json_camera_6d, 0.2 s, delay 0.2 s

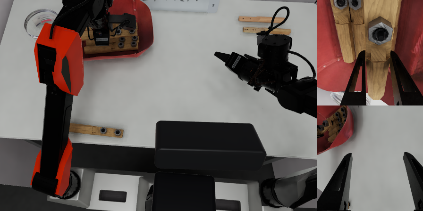R 188 -132 739, -52 -46 72, 70 26 67, 60. L -177 -236 832, -2 7 100, 6 100 -6, 27. Camera 800, 1 -35 -94
{"right": {"position": [0.188, -0.132, 0.739], "rotation": [0.494, -0.850, -0.184, 0.698, 0.262, 0.667], "gripper": 0.060}, "left": {"position": [-0.177, -0.236, 0.832], "rotation": [0.998, -0.056, 0.023, 0.058, 0.996, -0.064], "gripper": 0.027}}

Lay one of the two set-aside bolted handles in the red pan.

{"right": {"position": [0.188, -0.132, 0.739], "rotation": [0.494, -0.850, -0.182, 0.698, 0.263, 0.666], "gripper": 0.060}, "left": {"position": [-0.176, -0.228, 0.872], "rotation": [0.997, -0.059, 0.046, 0.064, 0.992, -0.105], "gripper": 0.000}}
